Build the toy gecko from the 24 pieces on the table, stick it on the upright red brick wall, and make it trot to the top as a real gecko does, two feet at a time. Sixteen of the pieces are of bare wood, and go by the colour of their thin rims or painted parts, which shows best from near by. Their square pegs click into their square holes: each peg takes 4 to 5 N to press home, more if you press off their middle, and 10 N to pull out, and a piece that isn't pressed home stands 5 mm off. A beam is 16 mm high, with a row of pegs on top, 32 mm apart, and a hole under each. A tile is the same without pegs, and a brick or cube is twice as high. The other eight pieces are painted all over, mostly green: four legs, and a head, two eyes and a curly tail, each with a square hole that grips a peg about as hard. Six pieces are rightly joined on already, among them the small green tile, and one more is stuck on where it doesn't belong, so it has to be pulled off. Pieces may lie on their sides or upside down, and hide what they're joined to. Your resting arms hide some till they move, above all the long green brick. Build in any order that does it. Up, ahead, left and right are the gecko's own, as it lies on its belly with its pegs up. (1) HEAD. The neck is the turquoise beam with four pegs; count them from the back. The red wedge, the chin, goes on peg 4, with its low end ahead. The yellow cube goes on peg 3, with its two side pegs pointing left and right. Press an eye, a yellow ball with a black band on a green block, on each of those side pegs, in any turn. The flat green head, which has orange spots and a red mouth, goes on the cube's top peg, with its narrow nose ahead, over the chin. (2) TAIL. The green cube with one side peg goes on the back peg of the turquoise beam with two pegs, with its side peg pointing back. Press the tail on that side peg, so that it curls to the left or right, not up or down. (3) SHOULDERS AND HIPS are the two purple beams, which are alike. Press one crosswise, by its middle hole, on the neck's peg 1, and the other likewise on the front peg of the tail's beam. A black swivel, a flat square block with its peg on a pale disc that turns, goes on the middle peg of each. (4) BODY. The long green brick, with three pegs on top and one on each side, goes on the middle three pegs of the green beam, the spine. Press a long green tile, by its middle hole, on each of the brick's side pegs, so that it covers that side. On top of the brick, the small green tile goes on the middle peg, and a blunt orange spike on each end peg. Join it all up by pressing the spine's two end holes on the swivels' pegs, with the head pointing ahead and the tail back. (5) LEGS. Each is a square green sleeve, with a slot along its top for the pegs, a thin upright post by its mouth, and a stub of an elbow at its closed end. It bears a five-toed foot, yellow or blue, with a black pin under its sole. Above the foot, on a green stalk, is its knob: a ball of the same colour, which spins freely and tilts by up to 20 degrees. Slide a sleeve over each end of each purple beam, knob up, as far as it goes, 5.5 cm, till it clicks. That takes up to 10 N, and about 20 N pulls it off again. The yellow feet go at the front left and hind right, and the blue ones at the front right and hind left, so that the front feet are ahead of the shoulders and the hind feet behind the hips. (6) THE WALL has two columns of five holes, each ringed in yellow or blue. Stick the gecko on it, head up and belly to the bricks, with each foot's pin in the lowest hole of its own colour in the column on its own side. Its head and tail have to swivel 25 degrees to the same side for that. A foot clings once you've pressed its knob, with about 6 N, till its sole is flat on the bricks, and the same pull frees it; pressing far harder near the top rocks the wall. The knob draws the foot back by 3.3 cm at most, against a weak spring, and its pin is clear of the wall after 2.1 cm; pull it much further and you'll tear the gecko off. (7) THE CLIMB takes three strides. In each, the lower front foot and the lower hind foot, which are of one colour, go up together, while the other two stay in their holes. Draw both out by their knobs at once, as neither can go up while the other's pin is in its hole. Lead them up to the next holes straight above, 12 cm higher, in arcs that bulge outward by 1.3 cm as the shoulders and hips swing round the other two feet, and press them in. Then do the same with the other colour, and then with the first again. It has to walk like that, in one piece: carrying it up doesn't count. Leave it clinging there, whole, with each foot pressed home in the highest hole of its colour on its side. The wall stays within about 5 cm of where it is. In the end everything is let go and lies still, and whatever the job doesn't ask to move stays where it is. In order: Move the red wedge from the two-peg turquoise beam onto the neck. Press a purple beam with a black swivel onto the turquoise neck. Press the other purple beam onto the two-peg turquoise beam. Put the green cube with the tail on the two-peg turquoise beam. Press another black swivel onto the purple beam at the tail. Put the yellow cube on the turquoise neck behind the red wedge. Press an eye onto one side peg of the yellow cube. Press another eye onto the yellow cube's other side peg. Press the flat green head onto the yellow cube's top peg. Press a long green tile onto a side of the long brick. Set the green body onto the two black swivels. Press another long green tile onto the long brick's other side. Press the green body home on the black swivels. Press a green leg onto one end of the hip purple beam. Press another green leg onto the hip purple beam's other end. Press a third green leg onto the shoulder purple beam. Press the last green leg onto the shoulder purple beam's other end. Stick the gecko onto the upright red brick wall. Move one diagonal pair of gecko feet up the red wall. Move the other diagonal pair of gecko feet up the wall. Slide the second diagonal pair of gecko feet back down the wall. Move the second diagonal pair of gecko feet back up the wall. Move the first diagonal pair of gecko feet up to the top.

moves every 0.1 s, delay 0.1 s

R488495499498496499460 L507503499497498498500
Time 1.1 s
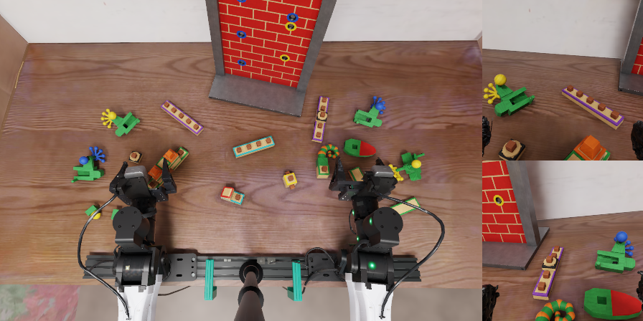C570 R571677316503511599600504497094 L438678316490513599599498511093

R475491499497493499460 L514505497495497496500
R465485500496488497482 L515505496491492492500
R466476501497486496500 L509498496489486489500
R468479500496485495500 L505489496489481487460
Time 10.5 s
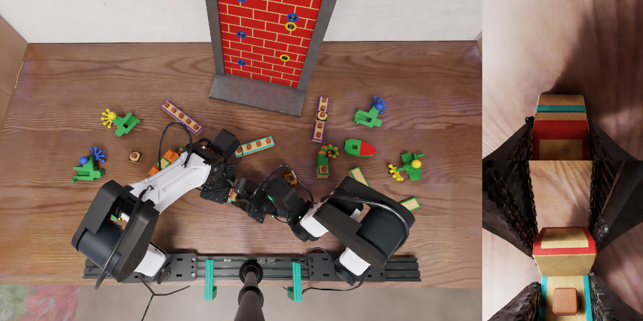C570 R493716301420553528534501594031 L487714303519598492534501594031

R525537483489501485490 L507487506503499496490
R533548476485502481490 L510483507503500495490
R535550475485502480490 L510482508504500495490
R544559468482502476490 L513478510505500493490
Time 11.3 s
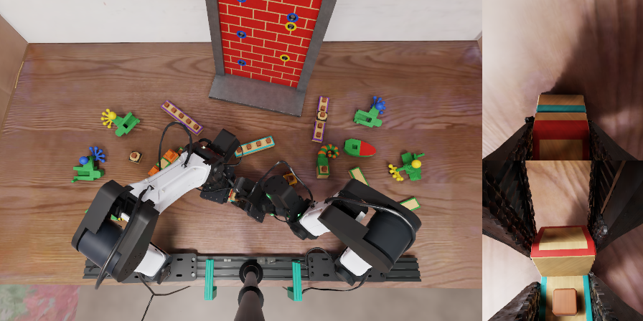C570 R493716301422556527534502594031 L487714303519598492533501594031

R541553470484502480490 L512479509504500493490
R541553470485502480490 L512479509504500493490
R542553470485502480490 L513478510505500493490
R542553470485502480490 L513478510505500493490
R542553470485502480490 L513479510505500493490
R542553470485502480490 L513479510505500493490
R541553470485502480490 L513479510505500493490
R542553470485502480490 L512479509505500493490
R542553470485502480490 L512479509505500493490
R500500500500500500490 L500500500500500500490
hold
R504508496498500497490
R505510496498500497490
R505509496498500497490
R505510496497500497490
R505509496497500497490 L500500500
R505509496498500497490
R505509497498500497490
R505510497498500497490
R505510496498500497490
R505510497498500497490
R505510497498500497490
R505510496498500497490
R505510497498500497490
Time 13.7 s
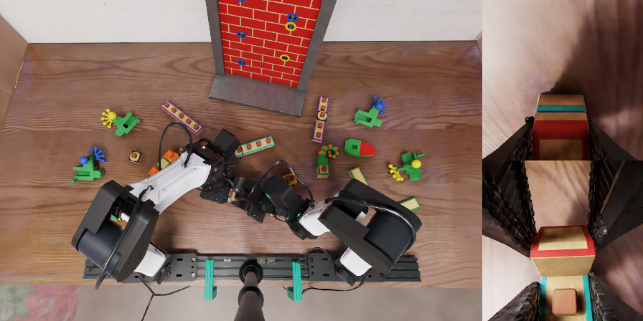C570 R493716301422556527534502594031 L487714303519598493533501594031

R505510497498500496490
R505510496498500496490
R505509497498500497490
R505509496498500497490
R505509496497500497490
R505509496498500497490
R504507497498500497490
R502503499499500499490
R500500500500500500490
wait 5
R508513494496501495490 L505492503501500498490
R516525489492501490490 L509485506503500495490
R517527487492501489490 L510483507503500494490
R522532484490501487490 L514469510504500492490
R527539480488502484490 L518455512506501489490
R529540479488502484490 L521452515507501488490
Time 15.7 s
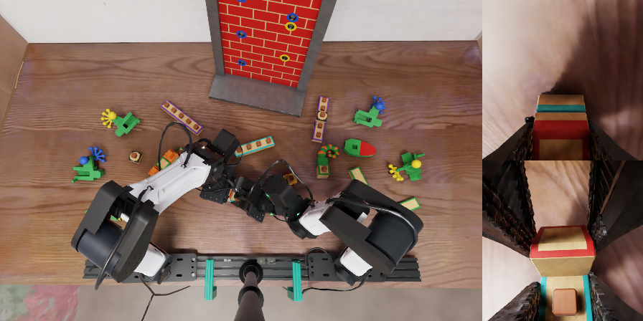C570 R492716300422557525533503594031 L487714302518598492533502595031

R537548478487504480490 L521451516508501489490
R546558475485506476490 L520451516508502489490
R544554476486505478490 L516460515508502491490
R536544481490505482490 L504485505502502499490
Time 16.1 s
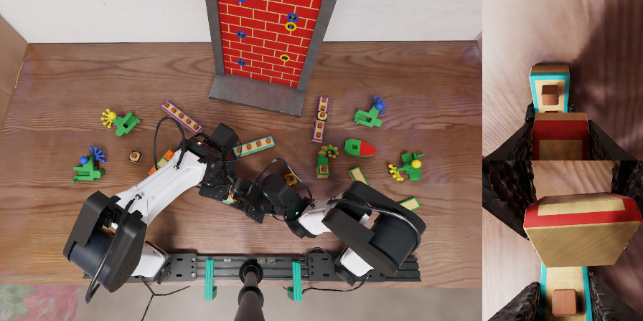C570 R492716299422558523531505595031 L489704304524597495531497595031

R530537486492505486490 L493502497498502505490
R525530490494504489490 L494502498499502505490
R521524493496504491490 L497501501500502504490
R521525492496504491490 L497499502501502503490
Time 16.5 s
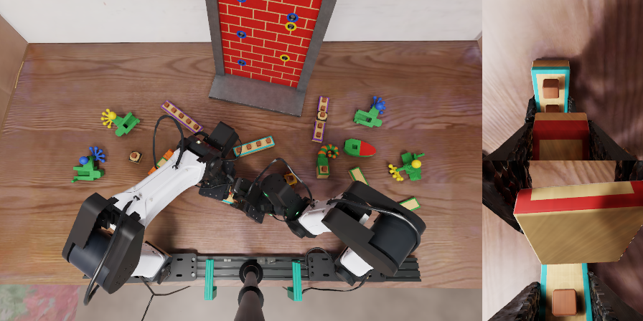C570 R492716299422558523531505595031 L488705303522597493531500595031

R518522494497504492490 L497499502501502503490
R515519496498504494490 L497499502501502503490
R513515498499504495490 L497499502501502503490
R512514498499503496490 L497499503501502503490
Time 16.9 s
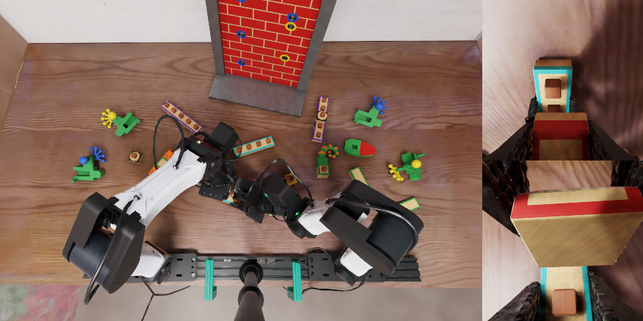C570 R492716300421557524532504595031 L488705303522597492531500595031

R511511499499503496490 L497499502501502503490
R509509498499502497490 L499498504502502502490
R508507499499502498490 L499498504502502502490
R507504500500502499490 L499498504502502502490
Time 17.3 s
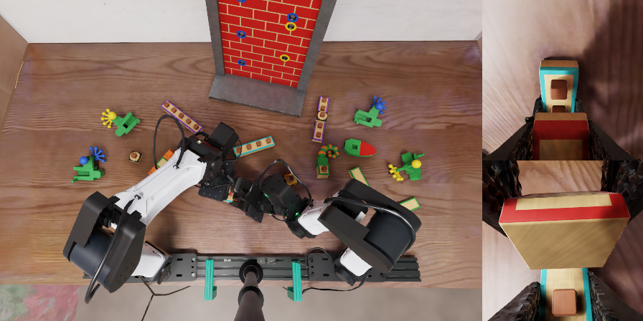C570 R492716300421556525532503595031 L488705302521597491531502595031

R505502500501502500490 L499498504502502502490
R505501500 L499497504502502502490
R505503498 L500497504502502501490
R506504497 L501497504
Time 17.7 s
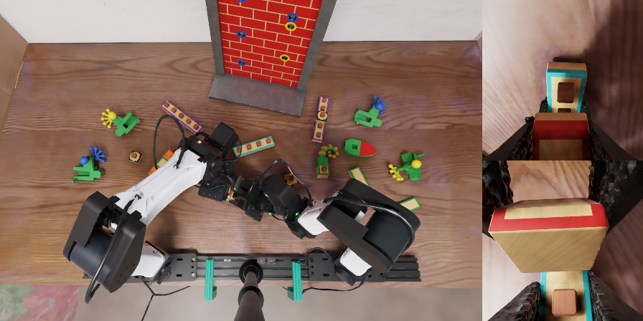C570 R492715301421555527533501594031 L488705302520598491531502595031

R506504497 L501497505
R505504497 L500497505
R505504497 L501497504
R505504497 L501497504
R505504497 L501497504
R505504497 L501497504
R505504496 L500497504
R505503497 L501497505
R503501498 L501497504
R503501499 L501497504
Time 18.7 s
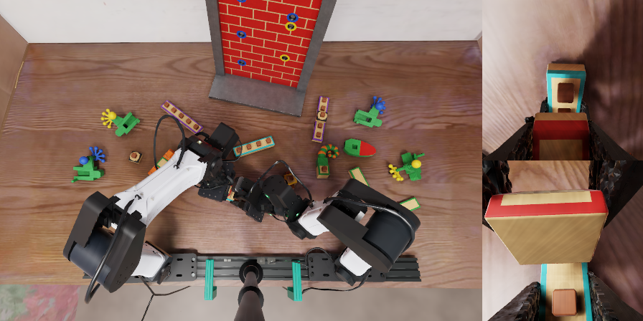C570 R492716301422556527534502594031 L488705302520598491533502595031

R503501499 L501497504
R503501499 L501497504
R502501498 L501497504
R503501498 L501497504
R503501499 L501497504
R502501499 L501498502
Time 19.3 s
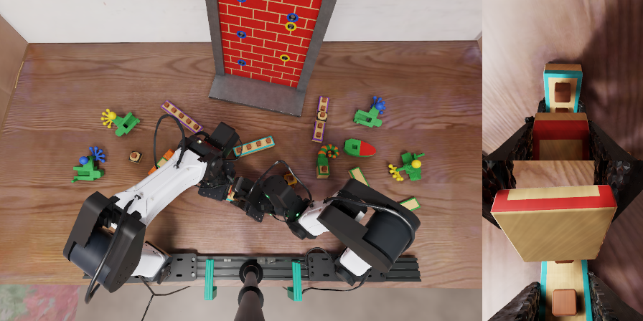C570 R492716301422556527534502594031 L488705303520598492533501594031

R502501499
R502501499
R502501499
R502501499499500500524 L490491503501504502490
R502501499499500500524 L480482506503509503490
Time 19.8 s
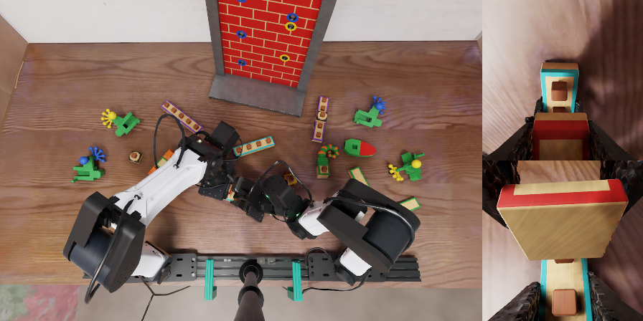C570 R492716301422556527534502594035 L488704303519598492534501594031

R501500499500500500515 L473476511506515503490
L470472515509519502490
R511492495 L470470515511522502490
R523484492 L470470514511524502490
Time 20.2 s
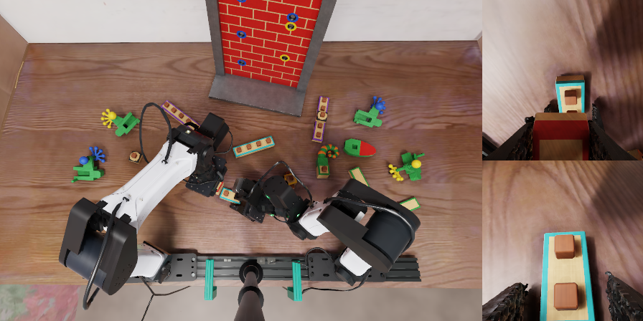C570 R493717300422557527534502594054 L480698304514599491546502589031

R524477495501498499500 L469471513511524503490
R517474500503495499500 L468471514510524503490
R509477505504491496500 L467470514510524504490
R504477509505489495500 L465469514510524504490
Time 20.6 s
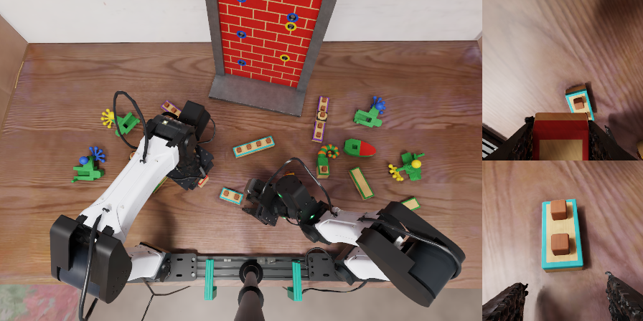C570 R503714297427564525536505593054 L470689307509599495564497577031

R495475513507490499500 L475477510508518503490
R492470519509488498500 L486487507506512502490
R495473521507487494500 L494494503504507501490
R496469530508485491500 L495496501503503500490
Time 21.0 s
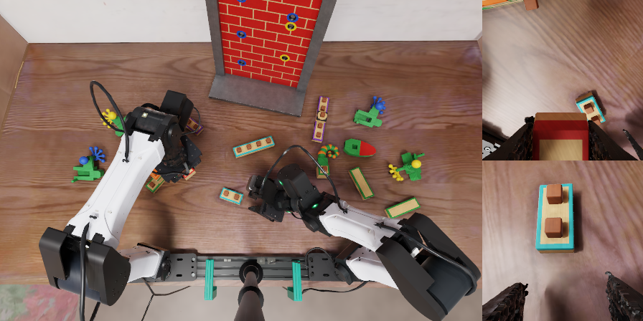C570 R507712299434573517529504596054 L464683310506600500577495564031

R494466536509483490500 L495496501
R494470539509482488500 L496496501
R495473541509481487500 L496496500
R496476544509481486500 L496496500
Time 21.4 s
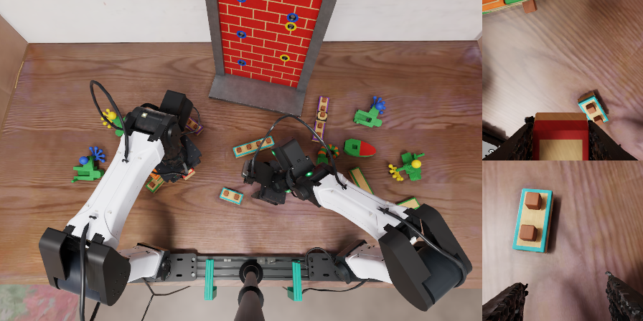C570 R508705308445583507516502599054 L463683310506600500578495563031

R497478547509481485500 L496496501
R497481548509481484500 L496496501
R498483548509482483500 L496496501
R499487548508482483500 L496496501
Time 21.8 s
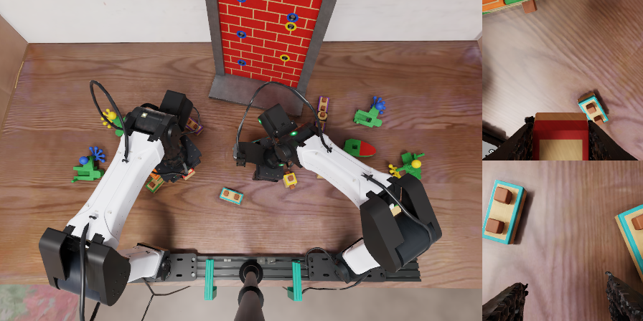C570 R507700320462593500499500600054 L463683310506600500578495562031

R500489547508482482500 L496496501
R500493545507483482500 L497497500
R501496542507483482500 L498499500
R500497531506487488500
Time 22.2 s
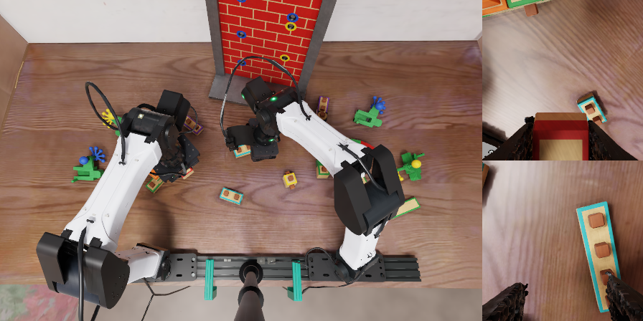C570 R508698333482598498484499599054 L463682311507600502577494563031

R500502526505487488500
R500504521504487487500
R498506519504488488500
R497508512503491492500
